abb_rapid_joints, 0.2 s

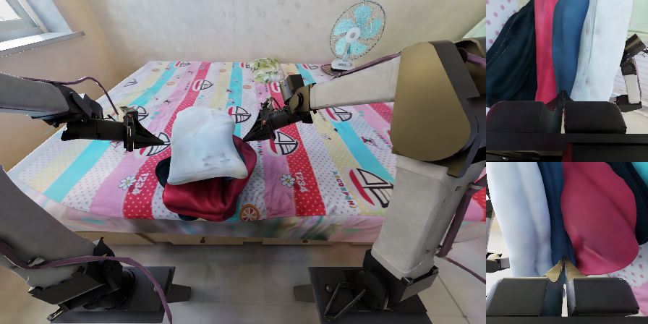R joints 16 117 85 -25 -58 37, 377 -10 147, 5 89 -45, -1 -45 -89, 0. L joints 23 107 75 -51 63 -7, 355 266 152, 40 -80 -45, 20 -40 89, 0. Camera -10 0 468, 66 0 -75, 0 -100 0
T_ROB_R: MoveAbsJ [15.7,117.4,85.4,-25.1,-57.6,36.8], vmax, fine, tool0;
T_ROB_R: g_MoveTo 0.0;
T_ROB_L: MoveAbsJ [23.5,107.3,75.0,-51.1,63.3,-7.4], vmax, fine, tool0;
T_ROB_L: g_MoveTo 0.0;

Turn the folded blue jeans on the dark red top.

T_ROB_R: MoveAbsJ [17.9,116.9,83.5,-20.6,-56.1,40.4], vmax, fine, tool0;
T_ROB_L: MoveAbsJ [21.3,106.3,72.0,-44.1,63.1,-12.9], vmax, fine, tool0;
